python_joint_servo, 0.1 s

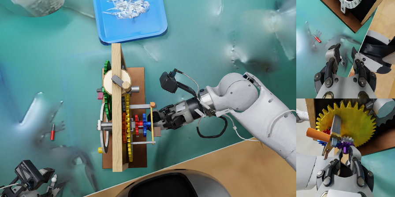R joints -75 -62 61 -79 3 -41 64, 302 -24 126, -6 98 -19, 53 -13 -84, 18. L joints 29 -8 24 -104 46 -19 16, 240 264 92, 27 -70 -67, -88 -46 13, 31. Camera 233 5 946, 17 -5 -98, -30 -96 0
right.servo_j([-1.308, -1.085, 1.065, -1.384, 0.046, -0.716, 1.120])
right.gripper.move(0.018)
left.servo_j([0.507, -0.146, 0.412, -1.811, 0.810, -0.327, 0.287])
left.gripper.move(0.031)

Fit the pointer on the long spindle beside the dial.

right.gripper.move(0.014)
left.servo_j([0.529, -0.074, 0.430, -1.916, 0.727, -0.187, 0.181])
left.gripper.move(0.032)
